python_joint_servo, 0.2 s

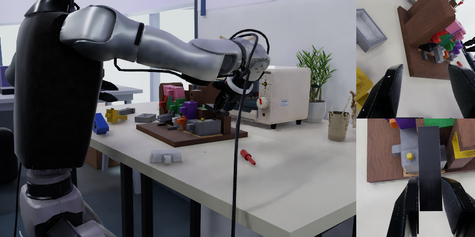R joints -75 -40 49 34 24 28 71, 357 -58 91, 5 69 -72, 98 -17 -10, 22. L joints 11 56 38 15 -59 53 -65, 238 303 99, 74 -61 -28, -26 -65 71, 47. Camera -232 -733 236, 55 81 -19, 83 -56 0
right.servo_j([-1.312, -0.705, 0.850, 0.598, 0.424, 0.490, 1.236])
right.gripper.move(0.022)
left.servo_j([0.199, 0.986, 0.655, 0.256, -1.024, 0.931, -1.134])
left.gripper.move(0.047)

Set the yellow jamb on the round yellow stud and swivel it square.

right.servo_j([-1.365, -0.676, 0.892, 0.683, 0.355, 0.416, 1.249])
right.gripper.move(0.009)
